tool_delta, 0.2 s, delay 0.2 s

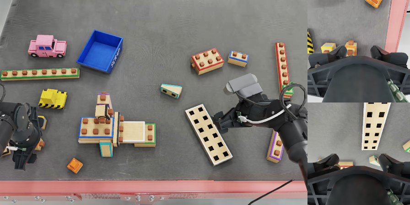R 239 709 344, -20 87 45, -92 0 -40, 83. L -300 769 266, -7 100 6, -5 5 -100, 49. Camera 840, 3 88 47, 100 -3 0

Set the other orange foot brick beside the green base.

R500500500500500500502 L475488508496484505499
